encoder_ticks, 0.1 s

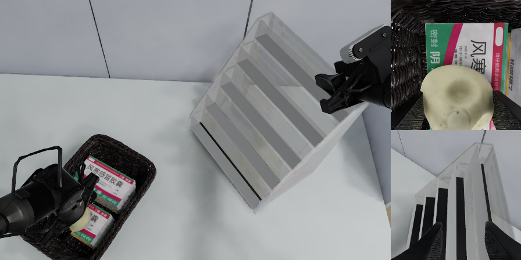R joints -11 80 -90 34 62 -53, 389 -268 406, 70 38 -61, 55 -82 12, 40. L joints -32 81 -41 13 54 -97, 209 229 121, 9 15 -98, 87 -50 1, 59. Camera -20 -7 897, 50 -3 -86, 1 -100 4
1926,2955,1026,2431,2758,1440,40,1684,2975,1577,2198,2663,942,59

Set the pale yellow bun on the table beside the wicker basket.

1926,2955,1026,2431,2758,1440,40,1683,2964,1565,2194,2685,948,58
